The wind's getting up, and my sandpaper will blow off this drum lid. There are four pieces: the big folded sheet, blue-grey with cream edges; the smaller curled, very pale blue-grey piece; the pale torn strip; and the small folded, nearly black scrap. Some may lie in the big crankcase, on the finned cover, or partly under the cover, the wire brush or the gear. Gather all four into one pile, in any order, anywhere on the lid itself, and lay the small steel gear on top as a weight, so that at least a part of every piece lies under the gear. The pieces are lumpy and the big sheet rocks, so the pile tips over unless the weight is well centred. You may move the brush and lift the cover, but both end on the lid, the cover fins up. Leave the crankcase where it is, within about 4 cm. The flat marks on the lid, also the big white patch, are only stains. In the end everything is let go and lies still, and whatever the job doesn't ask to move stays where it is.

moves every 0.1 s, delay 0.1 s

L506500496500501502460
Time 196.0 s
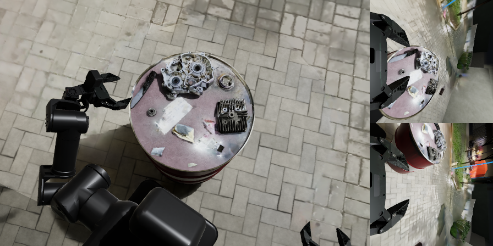C575 R620780237519557580597500477095e533772170 L445784365570558541551499414095e392767259

L513500493501502504460
L524500487502505507460
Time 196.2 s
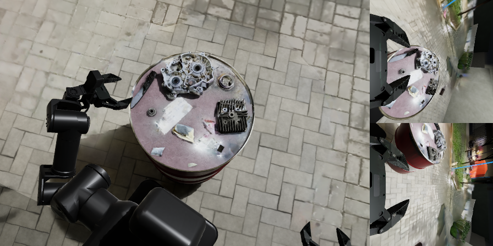C575 R620780237519557580597500477095e533772170 L446784364569559541551500414084e392767259

L530501482501508510468
L537501478502512514485
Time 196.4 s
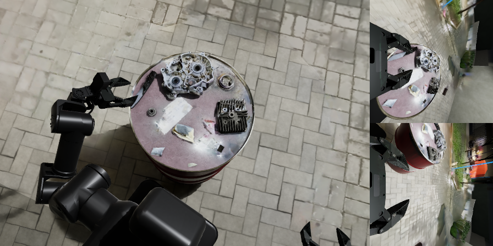C575 R620780237519557580597500477095e533772170 L451784361567563539548503412056e390766261

L539501476503514517493
L541501475502516518500
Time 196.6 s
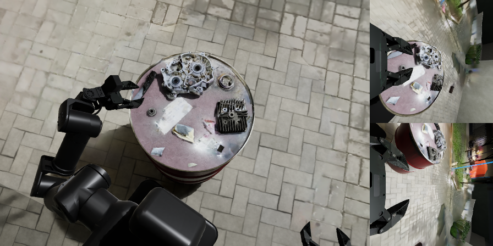C575 R620780237519557580597500477095e533772170 L458784357563569535540509409047e387763266

L540500476501517518500
L539499478501518517500
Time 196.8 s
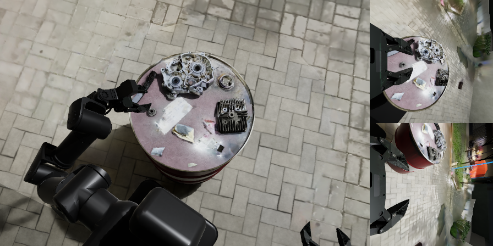C575 R620780237519557580597500477095e533772170 L466785352557577529529514405046e384758276

L538499480501519517500
L537500481501520516500
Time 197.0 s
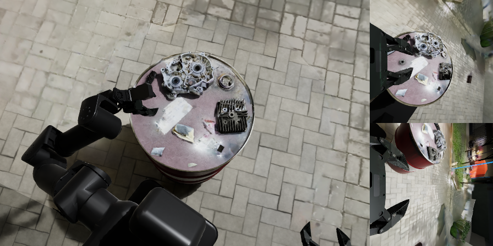C575 R620780237519557580597500477095e533772170 L473785348551583522515517403046e384752289

L536500482500520516500
L535501481499520515500
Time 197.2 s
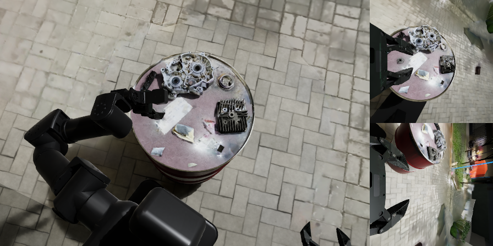C575 R620780237519557580597500477095e533772170 L480786343543589515499517401046e388745302

L536500484499520514500
L538502483498520513500
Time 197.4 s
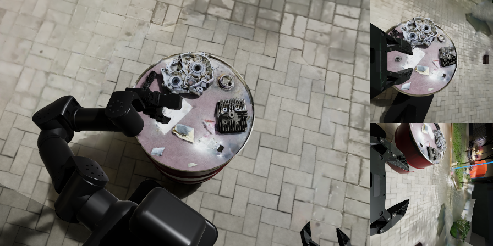C575 R620780237519557580597500477095e533772170 L489788337533594505480513403046e398737315

L540503483498520512500
L542506482497519510500
